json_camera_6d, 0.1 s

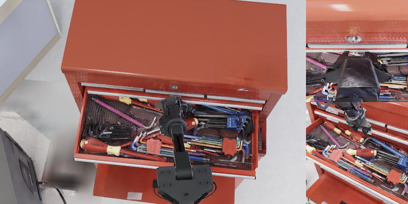R 56 9 1211, 4 -12 99, 99 10 -3, 33. Camera 1305, 0 -39 -92
{"arm": {"position": [0.056, 0.009, 1.211], "rotation": [0.097, -0.987, -0.125, 0.994, 0.102, -0.032], "gripper": 0.033}}

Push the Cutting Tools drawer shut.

{"arm": {"position": [0.059, 0.000, 1.217], "rotation": [0.111, -0.988, -0.110, 0.993, 0.116, -0.037], "gripper": 0.033}}
